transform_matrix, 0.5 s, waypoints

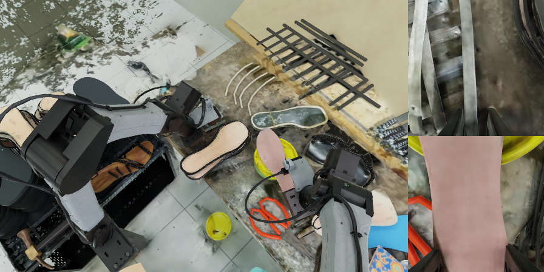R 421 -76 74, 13 17 -98, 90 -43 5, 48. L 396 260 18, 42 -14 -90, -29 -96 1, 21. Camera 152 -4 766, 30 30 -91, 70 -72 -1
right matrix: 0.409 0.903 0.129 0.421 0.889 -0.427 0.166 -0.076 0.205 0.047 -0.978 0.074; gripper: 0.048
left matrix: 0.859 -0.289 0.423 0.396 -0.254 -0.957 -0.138 0.260 0.444 0.011 -0.896 0.018; gripper: 0.021

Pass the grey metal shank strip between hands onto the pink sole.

right matrix: 0.409 0.904 0.128 0.420 0.889 -0.426 0.167 -0.076 0.205 0.045 -0.978 0.075; gripper: 0.068
left matrix: 0.859 -0.288 0.423 0.395 -0.255 -0.958 -0.134 0.261 0.443 0.007 -0.896 0.018; gripper: 0.000
